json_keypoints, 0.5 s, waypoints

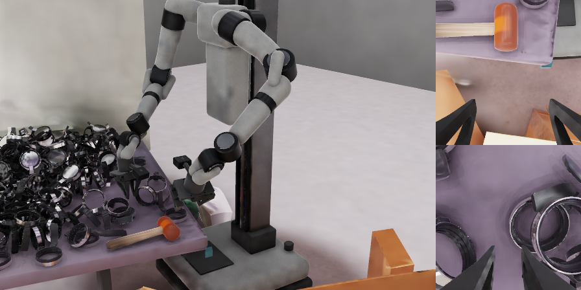R 427 26 69, -4 15 -99, 98 19 -1, 26. L 379 363 164, -3 -50 -87, -100 4 0, 69. Base. Camera 970 1542 827, -48 -81 -34, -86 51 0
{"right": {"points": [431.4, 8.8, 187.5, 404.3, 22.0, 69.1, 449.2, 30.8, 68.6]}, "left": {"points": [382.2, 423.5, 268.0, 334.5, 365.4, 164.4, 423.5, 361.4, 164.0]}, "base": [0.0, 0.0, 0.000]}

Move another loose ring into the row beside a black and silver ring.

{"right": {"points": [431.2, 14.5, 151.6, 404.1, 26.8, 33.2, 448.6, 35.8, 32.6]}, "left": {"points": [381.2, 424.2, 267.4, 333.2, 366.0, 163.7, 423.3, 362.0, 163.5]}}
